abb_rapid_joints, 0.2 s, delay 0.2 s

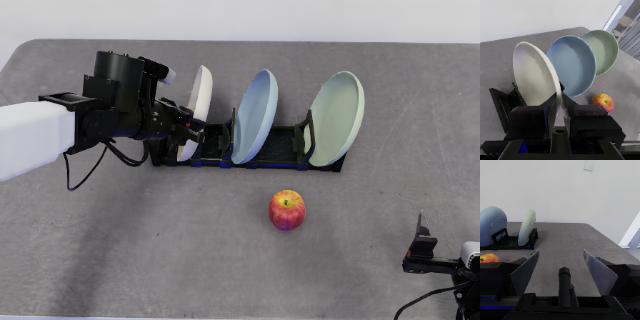R joints 9 1 1 -9 14 0, 239 -311 144, 98 -12 -17, -11 -99 3, 85. L joints -19 99 67 -9 21 5, 425 82 150, 52 -59 -62, -62 -76 19, 6. Camera -21 0 622, 61 1 -79, 2 -100 0
T_ROB_R: MoveAbsJ [8.8,0.5,1.5,-8.9,14.4,0.2], vmax, fine, tool0;
T_ROB_R: g_MoveTo 85.4;
T_ROB_L: MoveAbsJ [-19.0,98.8,66.8,-8.8,21.3,5.2], vmax, fine, tool0;
T_ROB_L: g_MoveTo 5.6;

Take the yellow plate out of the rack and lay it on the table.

T_ROB_L: MoveAbsJ [-21.0,95.9,77.3,-21.9,20.5,3.8], vmax, fine, tool0;
T_ROB_L: g_MoveTo 0.0;
